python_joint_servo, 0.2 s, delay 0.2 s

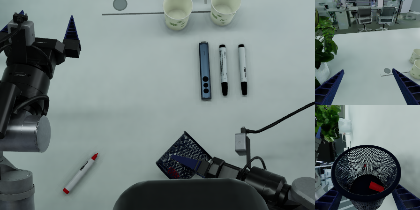R joints 0 -52 47 -104 30 -19 48, 244 -53 73, 46 81 -35, -11 -34 -93, 86. L joints -9 8 6 -115 18 43 99, 535 226 234, 95 -13 -27, -14 -99 0, 103. Camera 114 6 1129, 24 -1 -97, -3 -100 0
right.servo_j([0.004, -0.916, 0.818, -1.821, 0.531, -0.337, 0.839])
right.gripper.move(0.086)
left.servo_j([-0.160, 0.139, 0.112, -2.008, 0.309, 0.745, 1.727])
left.gripper.move(0.103)

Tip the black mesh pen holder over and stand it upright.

right.servo_j([-0.054, -0.922, 0.845, -1.729, 0.351, -0.412, 1.088])
right.gripper.move(0.066)
